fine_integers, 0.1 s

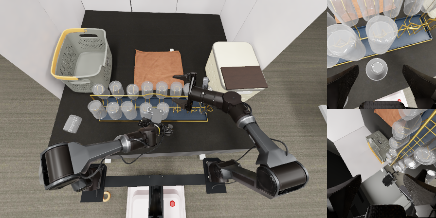R 326 -92 315, 48 81 -33, -59 2 -81, 97. L 225 -16 146, 48 -19 -86, -31 -95 3, 97. Camera 0 0 850, 40 -6 -92, -5 -100 4
32554,-9240,31519,-16370,9798,12,9680,22511,-1562,14640,28884,-4548,7921,9711

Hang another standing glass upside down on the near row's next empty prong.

32549,-9242,31521,-16388,9804,23,9750,22633,-397,13638,29361,-4350,7841,9818
